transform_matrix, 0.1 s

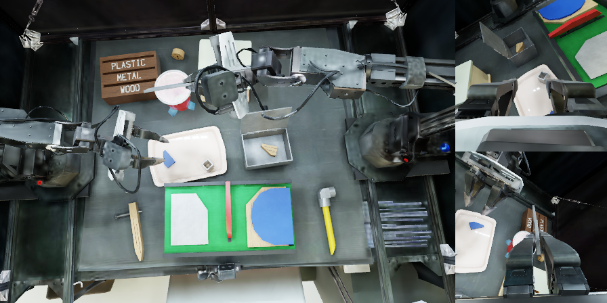R 92 46 318, 15 86 -48, 80 18 57, 4. L -7 135 177, -6 -82 -57, -89 30 -34, 37. Camera -168 -18 852, 21 -1 -98, -6 -100 -1
right matrix: -0.584 0.798 0.148 0.092 0.469 0.184 0.864 0.046 0.662 0.574 -0.482 0.318; gripper: 0.004
left matrix: -0.444 -0.894 -0.057 -0.007 -0.491 0.296 -0.819 0.135 0.749 -0.335 -0.571 0.177; gripper: 0.037

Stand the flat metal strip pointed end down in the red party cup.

right matrix: -0.395 0.914 0.090 0.049 0.276 0.025 0.961 0.020 0.876 0.404 -0.263 0.333; gripper: 0.000
left matrix: -0.259 -0.965 -0.050 -0.008 -0.299 0.129 -0.946 0.126 0.919 -0.230 -0.321 0.236
